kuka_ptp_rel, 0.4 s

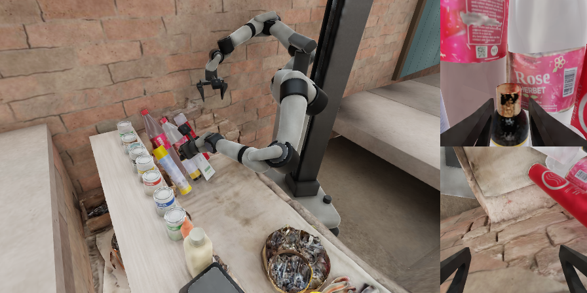R joints -119 62 -98 -117 32 28 -72, 323 -148 341, -4 8 -100, 98 17 -3, 87. L joints -36 48 -58 -116 56 21 9, 475 6 160, 59 -61 -53, -70 -72 5, 33. Camera 393 884 770, -8 -82 -56, -99 10 0

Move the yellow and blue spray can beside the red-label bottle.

R: GRIP(88.8)
L: PTP_REL {A1 -1.68, A2 7.81, A3 3.12, A4 -0.88, A5 3.22, A6 -2.37, A7 -10.18}
L: GRIP(45.4)
